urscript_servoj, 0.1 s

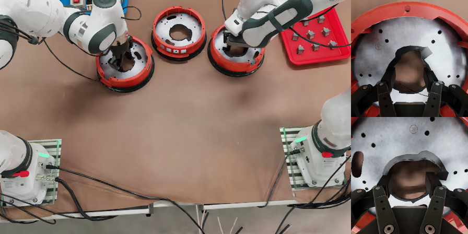R joints 5 17 22 -140 -17 156 -128, 420 -287 23, -1 1 -100, 18 98 0, 56. L joints -46 20 4 -134 -5 154 -98, 381 178 25, 0 1 -100, 86 -51 -1, 56. Camera -249 8 1085, 34 -2 -94, -7 -100 0
servoj([0.0916, 0.2934, 0.3760, -2.4510, -0.2884, 2.7292, -2.2398]) # right
rq_move(83) # right
servoj([-0.8097, 0.3430, 0.0705, -2.3330, -0.0823, 2.6810, -1.7173]) # left
rq_move(82) # left

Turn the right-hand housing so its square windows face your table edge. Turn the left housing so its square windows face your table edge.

servoj([0.0919, 0.2895, 0.3736, -2.4522, -0.2866, 2.7269, -2.2264]) # right
rq_move(39) # right
servoj([-0.8036, 0.3520, 0.0651, -2.3319, -0.0908, 2.6966, -1.7085]) # left
rq_move(39) # left
